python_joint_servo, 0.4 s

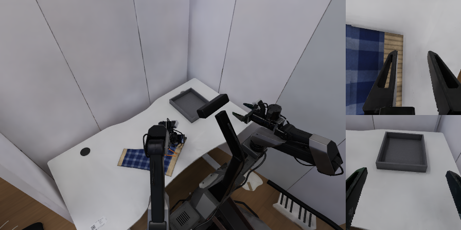R joints 0 15 -4 -8 2 -1, 154 -327 253, 98 3 -18, 3 -100 0, 92. L joints -42 132 -67 -18 -27 1, 309 -60 58, 7 -74 -66, -79 -45 42, 34. Camera -181 390 1019, 52 -41 -75, -63 -78 -2
right.servo_j([-0.009, 0.263, -0.071, -0.138, 0.035, -0.021])
right.gripper.move(0.092)
left.servo_j([-0.735, 2.312, -1.176, -0.316, -0.477, 0.019])
left.gripper.move(0.034)

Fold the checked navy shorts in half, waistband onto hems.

right.servo_j([0.001, 0.693, -0.181, -0.269, 0.032, -0.027])
left.servo_j([-0.598, 2.179, -1.073, -0.238, -0.567, 0.126])
